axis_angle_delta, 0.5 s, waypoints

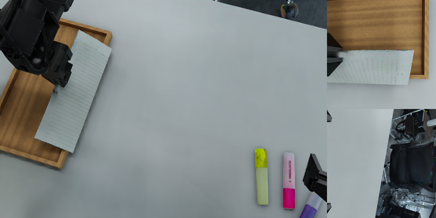R 353 -213 212, 79 16 -59, 19 -98 -2, 107. L 425 318 89, 0 -1 -100, -8 -100 1, 9. Camera 171 44 834, 30 7 -95, 21 -98 0

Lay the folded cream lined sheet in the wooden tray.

left position: 0.2 5.9 -2.5; rotation: 0.14 -0.32 0.94 0.4; gripper: 0.0
